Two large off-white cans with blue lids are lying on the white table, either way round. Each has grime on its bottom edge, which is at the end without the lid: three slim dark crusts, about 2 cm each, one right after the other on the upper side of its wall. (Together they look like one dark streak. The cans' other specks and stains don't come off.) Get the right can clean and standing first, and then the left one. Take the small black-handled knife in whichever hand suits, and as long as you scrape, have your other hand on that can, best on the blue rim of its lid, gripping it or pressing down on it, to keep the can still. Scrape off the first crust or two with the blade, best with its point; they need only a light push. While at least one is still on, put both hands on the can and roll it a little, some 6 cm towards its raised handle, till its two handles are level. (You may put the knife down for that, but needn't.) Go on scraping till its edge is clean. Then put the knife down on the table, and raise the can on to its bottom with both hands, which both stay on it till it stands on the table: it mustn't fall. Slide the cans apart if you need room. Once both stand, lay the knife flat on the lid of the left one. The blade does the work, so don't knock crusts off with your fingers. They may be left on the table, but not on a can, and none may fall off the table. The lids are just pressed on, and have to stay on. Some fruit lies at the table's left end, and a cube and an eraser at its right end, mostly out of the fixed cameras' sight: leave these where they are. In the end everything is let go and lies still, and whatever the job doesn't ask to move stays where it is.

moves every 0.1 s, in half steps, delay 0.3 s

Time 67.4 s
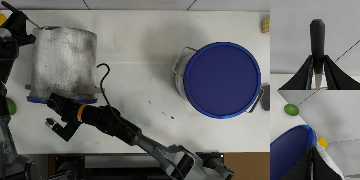C595 R433710222414550513465425556000 L418696291520535592592462495018

R502512500 L496504524502500502490
R502512500 L491494519504500502490
R502512500 L482486505505502510490
R502512500 L478482496505504516490
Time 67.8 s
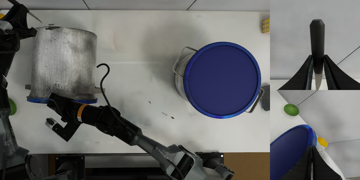C595 R433710222414550513465425556000 L419696296521533592592462492018

R502512500 L475502482501516538490
R502512500 L471518468499528558490
R502512500 L472538454496542573490
R502512500 L476550446492548575490
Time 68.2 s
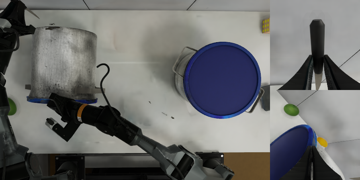C595 R433710222414550513465425556000 L418693298521531593594467490018

R502512500 L479562437490556573490
R502512500 L481572433490558571490
R502512500 L483580431487562567490
R502512500 L483588431487564565490
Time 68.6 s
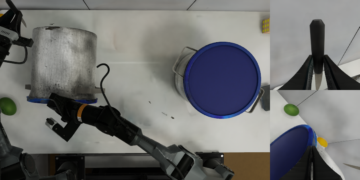C595 R433710222414550513465425556000 L415698292527540587596497472018

R502512500 L483590435486564557490
R502512500 L485588439486562551490
R502512500 L490576451487554541490
R502512500 L493566458491546533490
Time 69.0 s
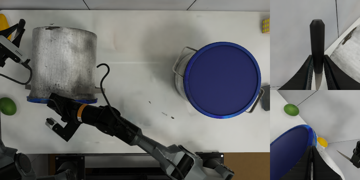C595 R433710222414550513465425556000 L413708280538558572571531437018

R502512500 L500554472491532519490
R502512500 L504546480491522511490
R502512500 L507540487490510503490
R502512500 L511536491490506499490
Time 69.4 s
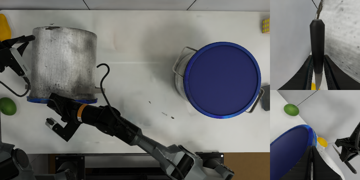C595 R433710222414550513465425556000 L412717274542569559543541420018

R502512500 L515532493490506497490
R502512500 L517536493490506497490
R502512500 L513532493490504497490
R502512500 L508526493492502499490
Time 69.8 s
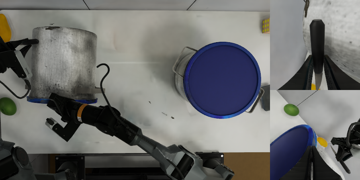C595 R433710222414550513465425556000 L413721272544572553534541416018

R502512500 L503524492492500499490
R502512500 L501522492494500498490
R502512500 L501522492494500498490
R502512500 L500520494494500498490
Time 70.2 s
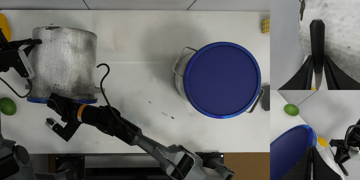C595 R433710222414550513465425556000 L415723272545573552533540415018

R502512500 L500516494
R502512500 L500514494
R502512500 L500514496
R502512500 L500514496
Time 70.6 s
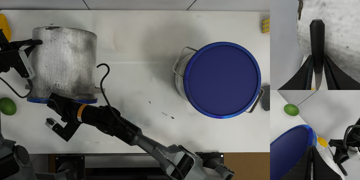C595 R433710222414550513465425556000 L415724272545573551533539414018

R502512500 L500512496
R502512500 L500512496
R502512500 L502510496
R502510500 L502510498
R502512500 L504508498
R502512500 L504508498
R514512501498500494500 L512504497498502502490
R524512500495500492500 L522500496496502504490
R536514499493502491500 L534494497497502508490
R546514500493502489500 L546488496497502510490
R552516500493502487500 L558482497499504512490
R556518500491504487500 L564482499499504512490
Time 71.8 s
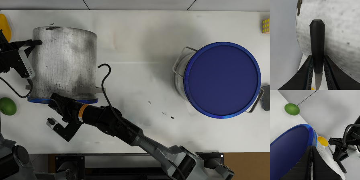C595 R435710222415551513465426557000 L415725271544574551534538414018

R560518501491504487500 L568482499499506512490
R562520501491504487500 L572482498501506512490
R564522501491504487500 L572484498501506512490
R564524501491506487500 L572484496503504512490
